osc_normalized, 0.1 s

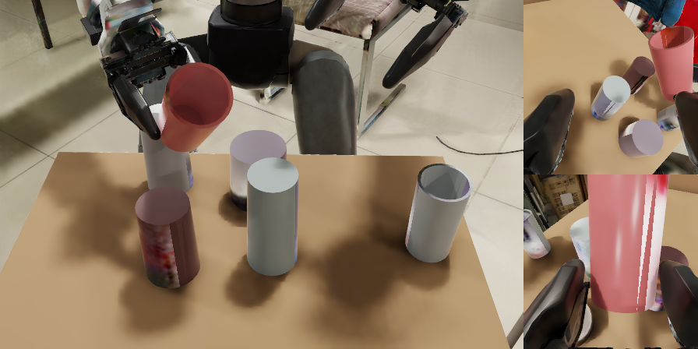R 359 -102 64, 81 45 -37, 45 -89 -9, 51. L 391 52 154, 50 -69 -53, -67 -69 27, 75. Camera 806 -57 374, -75 5 -66, 8 100 -1

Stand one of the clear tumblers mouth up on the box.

[0.012, 0.053, 0.018, -0.026, -0.084, 0.074, 0.73, -0.011, -0.018, 0.019, -0.006, 0.050, -0.039, -1.00]
